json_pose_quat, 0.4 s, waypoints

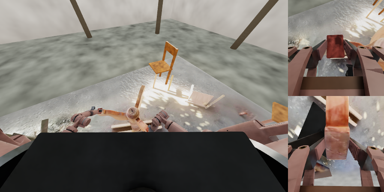R 229 -80 810, -1 0 -100, 62 -78 0, 51. L 452 481 857, 57 6 -82, 10 -100 0, 43. Base. Camera 61 -1 1657, 59 -1 -81, -1 -100 0
{"right": {"position": [0.229, -0.080, 0.810], "rotation": [0.000, 0.944, 0.330, -0.003], "gripper": 0.051}, "left": {"position": [0.452, 0.481, 0.857], "rotation": [0.015, -0.953, -0.047, -0.299], "gripper": 0.043}, "base": [0.000, 0.000, 0.000]}

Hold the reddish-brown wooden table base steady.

{"right": {"position": [0.228, -0.080, 0.810], "rotation": [-0.001, 0.944, 0.330, -0.004], "gripper": 0.044}, "left": {"position": [0.453, 0.480, 0.854], "rotation": [0.012, -0.952, -0.046, -0.301], "gripper": 0.037}, "base": [0.000, 0.000, 0.001]}
